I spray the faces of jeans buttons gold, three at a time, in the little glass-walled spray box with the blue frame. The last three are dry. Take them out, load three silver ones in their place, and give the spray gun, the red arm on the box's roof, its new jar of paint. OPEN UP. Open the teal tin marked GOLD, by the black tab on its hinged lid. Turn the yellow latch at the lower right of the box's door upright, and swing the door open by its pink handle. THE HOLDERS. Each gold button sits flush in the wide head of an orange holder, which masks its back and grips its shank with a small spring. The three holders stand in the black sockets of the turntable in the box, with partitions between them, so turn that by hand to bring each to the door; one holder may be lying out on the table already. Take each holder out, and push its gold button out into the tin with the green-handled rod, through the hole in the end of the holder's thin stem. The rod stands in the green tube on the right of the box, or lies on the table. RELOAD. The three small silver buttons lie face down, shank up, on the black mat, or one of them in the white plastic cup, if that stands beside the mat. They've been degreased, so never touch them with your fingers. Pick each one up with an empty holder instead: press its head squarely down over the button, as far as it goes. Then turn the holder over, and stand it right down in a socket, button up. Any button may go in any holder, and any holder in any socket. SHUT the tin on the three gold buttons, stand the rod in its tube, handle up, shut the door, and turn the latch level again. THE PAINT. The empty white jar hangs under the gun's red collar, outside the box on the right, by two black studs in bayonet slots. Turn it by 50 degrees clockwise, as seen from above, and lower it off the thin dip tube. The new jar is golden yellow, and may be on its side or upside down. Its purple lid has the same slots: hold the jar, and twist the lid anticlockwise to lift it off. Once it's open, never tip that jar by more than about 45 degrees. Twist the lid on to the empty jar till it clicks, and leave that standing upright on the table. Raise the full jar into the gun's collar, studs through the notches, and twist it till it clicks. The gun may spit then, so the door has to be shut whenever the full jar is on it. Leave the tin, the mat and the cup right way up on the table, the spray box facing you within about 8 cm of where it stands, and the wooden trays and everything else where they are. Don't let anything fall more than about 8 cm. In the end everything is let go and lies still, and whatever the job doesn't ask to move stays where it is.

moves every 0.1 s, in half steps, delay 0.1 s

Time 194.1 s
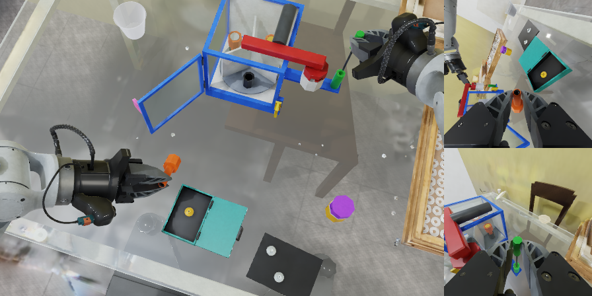C570 R558667365461553575589500546014e586626238 L474686303584552513456581461014e372639232

L513506494467494507490
L515506494465494508490
L517504495464494506490
L517504495462492506490
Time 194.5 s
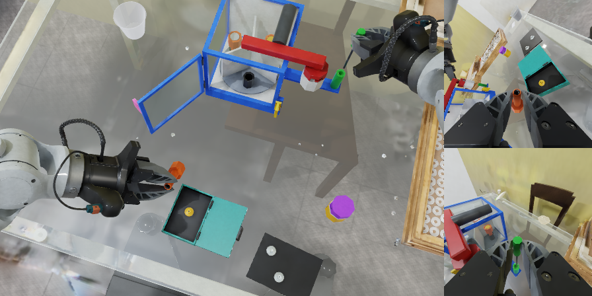C570 R558667365461553575589500546014e586626238 L477687302582558504455567441014e372640239

L515504496465494508490
L510502497480498503490
L508502500482496503490
L509506495474494505490
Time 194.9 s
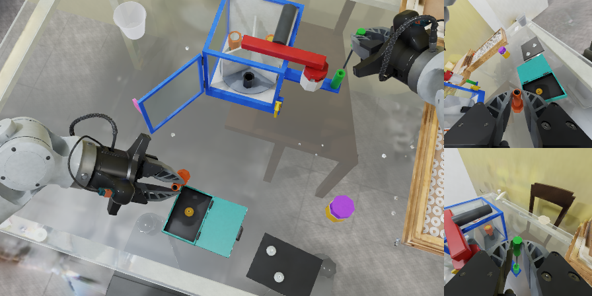C570 R558666365461553575589500546014e586626238 L480688301580560495456551426014e374642246

L512502497476496505490
L510502499478496504490
L510502497478496504490
L510502497478496504490
